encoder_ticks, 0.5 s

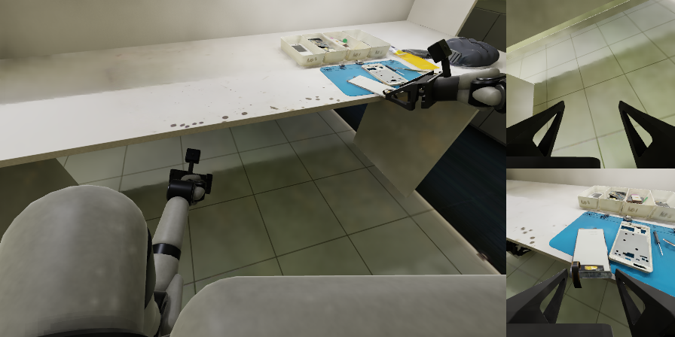R joints -18 43 15 -97 23 37 -58, 650 -340 13, 70 58 -42, 63 -77 -1, 78. L joints 5 13 0 -98 0 40 0, 598 275 -290, 75 13 -64, -1 -98 -20, 89. Torso joints 398. Base. Camera 63 62 318, 69 0 -72, 0 -100 0
1845,2541,2215,948,2315,2464,1388,78,2108,2201,2050,930,2048,2507,2051,89,398,0,0,2048

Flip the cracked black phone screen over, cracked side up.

1844,2536,2209,948,2312,2462,1399,80,2108,2201,2050,930,2048,2507,2051,89,398,0,0,2046
